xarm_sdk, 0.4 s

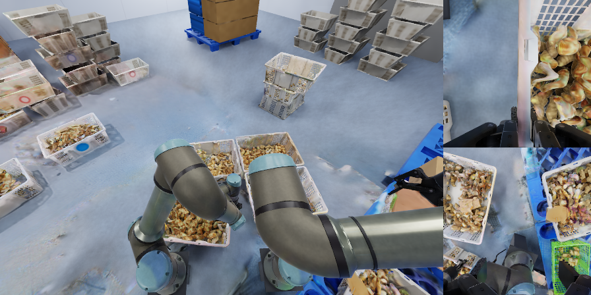R 111 -527 745, -6 19 -98, -94 -34 -1, 88. L 302 -49 171, -20 4 -98, 14 99 1, 15. Camera -41 8 1238, 63 -1 -78, -3 -100 -1
right.set_servo_cartesian([111.1, -527.3, 745.2, -179.7, 11.5, -70.2])
right.set_gripper_position(850)
left.set_servo_cartesian([302.3, -48.9, 170.6, 179.1, -11.9, 172.4])
left.set_gripper_position(150)

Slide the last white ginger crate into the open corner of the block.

right.set_servo_cartesian([111.2, -527.1, 745.4, -179.7, 11.4, -70.2])
right.set_gripper_position(849)
left.set_servo_cartesian([309.2, -58.8, 173.2, 179.7, -11.7, 173.1])
left.set_gripper_position(4)
